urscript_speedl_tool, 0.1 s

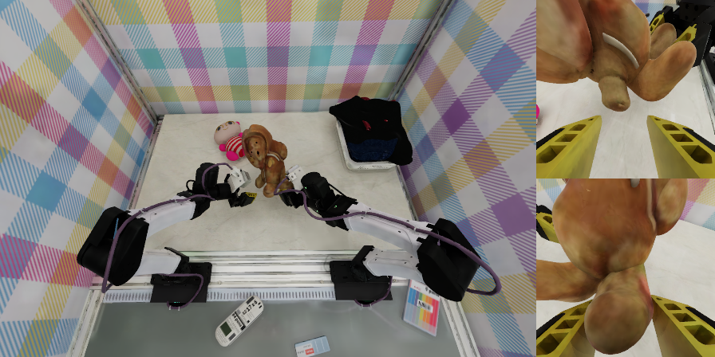R 67 719 379, -50 59 64, 79 -1 62, 53. L -70 732 381, 82 46 34, 38 0 -92, 55. Camera 849, -1 87 50, 100 1 0

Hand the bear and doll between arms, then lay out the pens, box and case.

speedl(in_tool([0.000, 0.000, 0.000, 0.00, 0.00, 0.00]), a=5) # right
rq_move(220) # right
speedl(in_tool([-0.001, -0.020, 0.049, -0.03, 0.03, 0.01]), a=5) # left
rq_move(108) # left
